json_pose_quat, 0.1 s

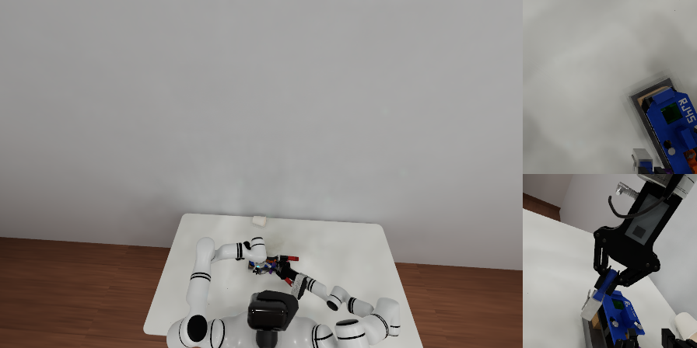R 326 -45 155, 52 76 -40, 82 -31 47, 30. L 305 45 151, -3 -6 -100, 86 -51 0, 11. Camera -51 22 1338, 66 3 -75, 4 -100 0
{"right": {"position": [0.326, -0.045, 0.155], "rotation": [0.116, -0.608, -0.575, -0.535], "gripper": 0.030}, "left": {"position": [0.305, 0.045, 0.151], "rotation": [0.016, 0.867, 0.497, -0.029], "gripper": 0.011}}

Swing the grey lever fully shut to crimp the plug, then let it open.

{"right": {"position": [0.328, -0.042, 0.157], "rotation": [0.166, -0.651, -0.545, -0.502]}, "left": {"position": [0.318, 0.050, 0.164], "rotation": [0.011, 0.902, 0.431, -0.027], "gripper": 0.000}}
